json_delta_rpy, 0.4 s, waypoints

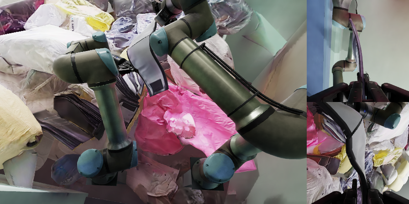R 593 -4 654, 57 35 -75, 33 73 59, 15. L 477 107 425, -54 -80 26, 80 -58 -14, 6. Camera -113 -13 1144, 48 3 -88, 4 -100 -1

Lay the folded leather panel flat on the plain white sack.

{"right": {"position": {"x": -2.4, "y": 6.6, "z": -11.9}, "rotation": {"roll": -2.2, "pitch": 8.8, "yaw": -2.8}, "grip": 0.16}, "left": {"position": {"x": 20.5, "y": -23.5, "z": -8.2}, "rotation": {"roll": -9.2, "pitch": -9.9, "yaw": 21.9}, "grip": 0.00}}
